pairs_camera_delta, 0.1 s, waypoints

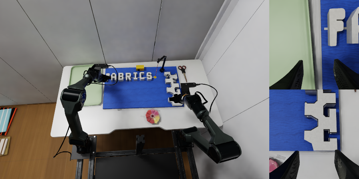R 286 50 973, -3 -3 100, 100 -5 3, 50. L -249 -73 1132, -3 11 99, 100 -3 3, 40. Camera 1057, 0 -47 -88

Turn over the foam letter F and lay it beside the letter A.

R: position x=+0 y=+0 z=+0 rotation rx=+0.0 ry=-0.3 rz=-0.5 grip=+1 | L: position x=-20 y=+8 z=-27 rotation rx=-1.3 ry=+0.8 rz=+0.1 grip=+15
